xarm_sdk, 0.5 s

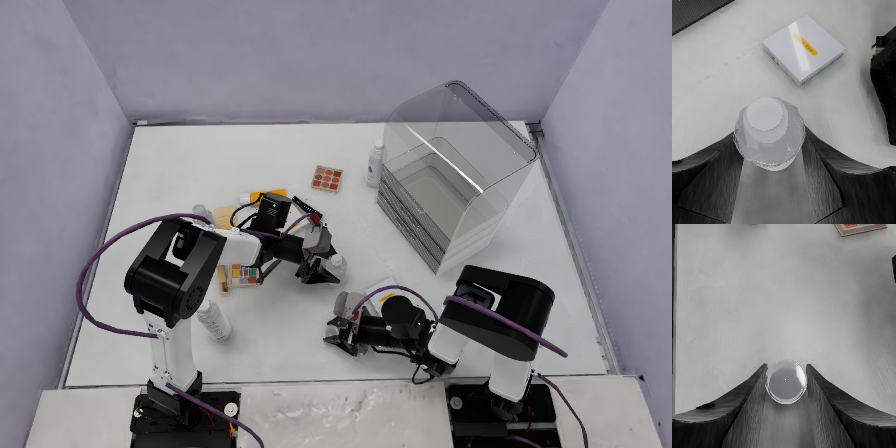R 149 26 24, 24 92 -31, 97 -25 1, 31. L 282 5 46, -18 -94 -28, -98 19 0, 45. Camera -154 24 951, 52 -2 -85, -2 -100 1
right.set_servo_cartesian([149.5, 25.7, 24.0, 178.7, -72.0, 76.8])
right.set_gripper_position(304)
left.set_servo_cartesian([282.1, 4.8, 46.4, -179.2, -73.6, -101.6])
left.set_gripper_position(443)

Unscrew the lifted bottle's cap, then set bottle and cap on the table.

right.set_servo_cartesian([148.8, 26.6, 21.4, 179.8, -71.2, 75.8])
right.set_gripper_position(595)
left.set_servo_cartesian([280.8, 5.5, 45.5, -181.1, -73.3, -99.5])
left.set_gripper_position(726)
